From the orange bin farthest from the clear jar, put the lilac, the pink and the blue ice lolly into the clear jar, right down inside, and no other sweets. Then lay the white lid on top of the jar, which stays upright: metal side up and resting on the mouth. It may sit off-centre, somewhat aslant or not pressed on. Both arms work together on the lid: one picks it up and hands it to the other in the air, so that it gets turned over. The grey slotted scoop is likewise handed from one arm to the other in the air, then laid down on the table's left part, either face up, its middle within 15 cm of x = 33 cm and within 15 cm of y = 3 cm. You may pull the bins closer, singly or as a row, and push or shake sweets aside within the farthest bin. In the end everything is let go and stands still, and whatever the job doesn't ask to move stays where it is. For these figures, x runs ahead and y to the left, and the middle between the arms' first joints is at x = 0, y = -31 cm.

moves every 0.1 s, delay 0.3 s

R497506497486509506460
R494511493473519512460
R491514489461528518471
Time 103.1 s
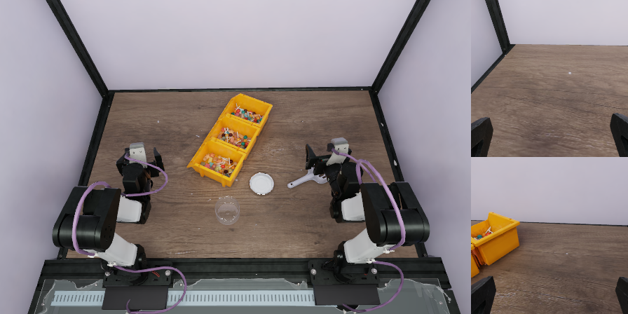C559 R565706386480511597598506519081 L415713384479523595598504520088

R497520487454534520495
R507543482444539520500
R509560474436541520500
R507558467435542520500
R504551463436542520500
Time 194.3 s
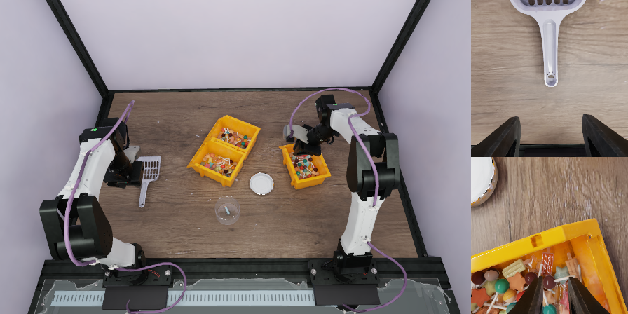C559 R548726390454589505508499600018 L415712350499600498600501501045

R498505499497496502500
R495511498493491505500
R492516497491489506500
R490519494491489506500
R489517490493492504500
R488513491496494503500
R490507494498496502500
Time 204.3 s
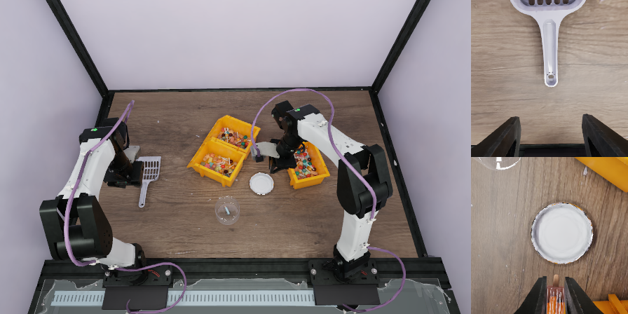C559 R519717362474596487488510599012 L415712350499600498600501501045

R446496469508517482490
R457503471506516485490
R464503473505514489490
R480499486505511493490
R491495496504509497490
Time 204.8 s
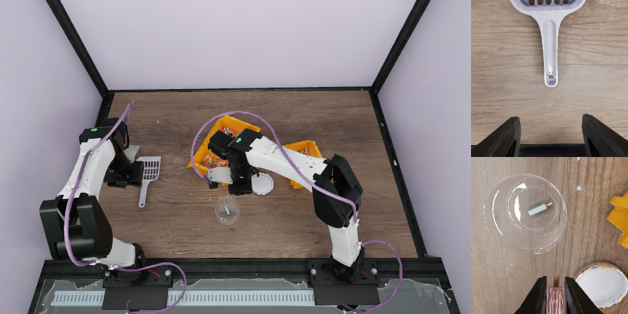C559 R493717344496600495498504600012 L415712350499600498600501501045

R500493505504507498490
R502492508504505499490
R500492508504504500490
R500493508504503500490
R499494507504502501490
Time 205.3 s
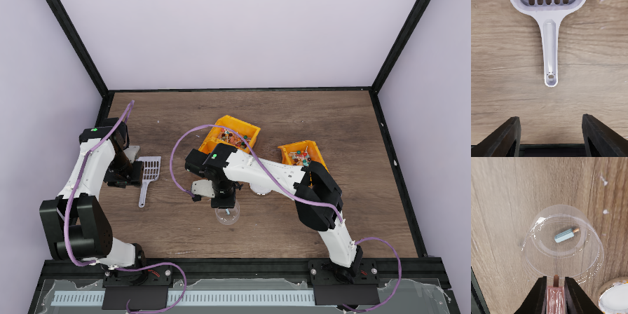C559 R488719338501600496504504600012 L415712350499600498600501501045

R500496505
R500498503
R500498501
R499498501
R499498500
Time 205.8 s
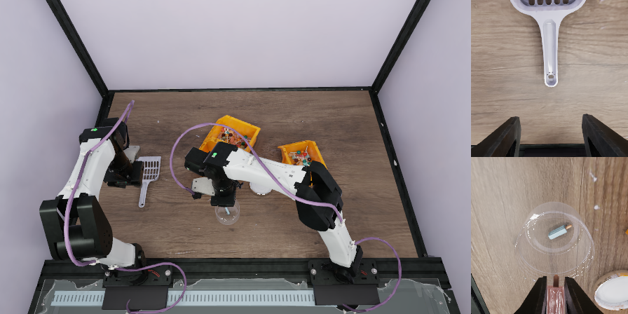C559 R488717340502600499507501600012 L415712350499600498600501501045

R499498500
R499498500
R499498500
R499498500
R499498500
R499498500
R500498499
R500498499
hold
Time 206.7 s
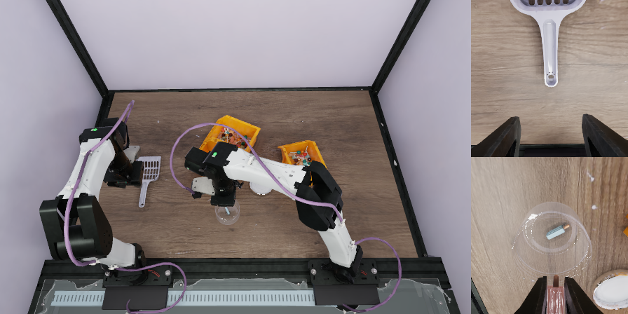C559 R488717340502600500507500600012 L415712350499600498600501501045

hold
hold
hold
hold
hold
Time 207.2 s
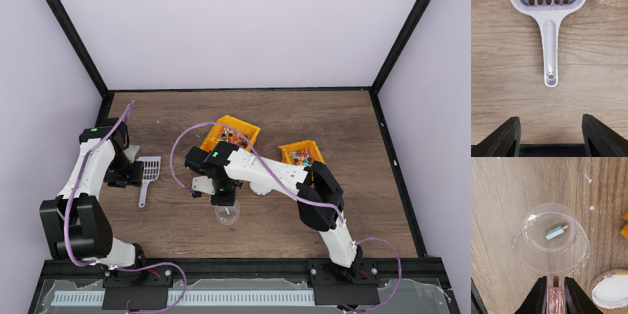C559 R488717340501600500507500600012 L415712350499600498600501501045

R498511500
R496520499
R496529499
R494534500
R494535501
R493536502
R494535502
R495535501
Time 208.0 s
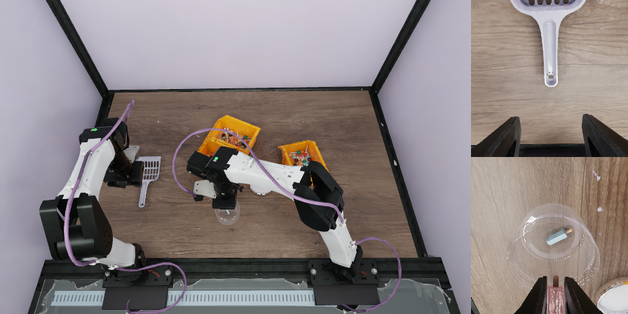C559 R488724340500600500507500600012 L415712350499600498600501501045

R496528501
R496522500
R497516500
R498514499
R500514498498500497490
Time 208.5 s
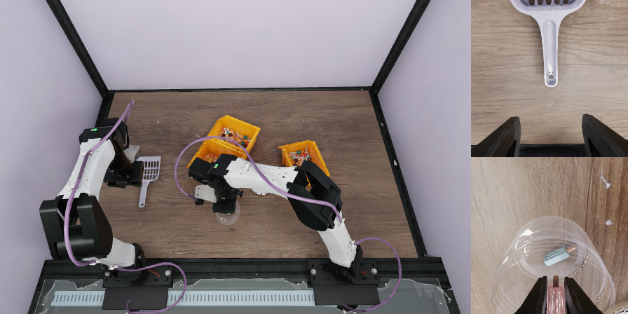C559 R487731341499600501507499600012 L415712350499600498600501501045

R500514498498500496490
R500513498498500497490
R500507499
R498499500
R497496500
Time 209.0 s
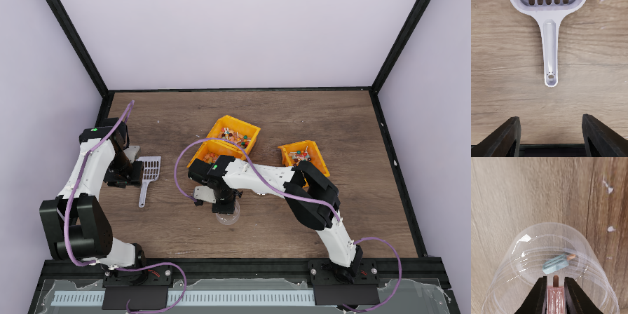C559 R487735340502600499507500600012 L415712350499600498600501501045

R497496500
R497496500
R497496500
R497496500
R498496500
R499497500
R500498500
R500498500
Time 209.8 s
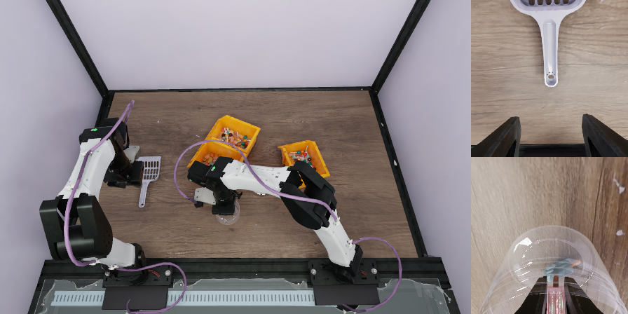C559 R487735340502600500507500600012 L415712350499600498600501501045

R500498500500501500514
R500498500500500500507
R500498500500500500507
hold
hold
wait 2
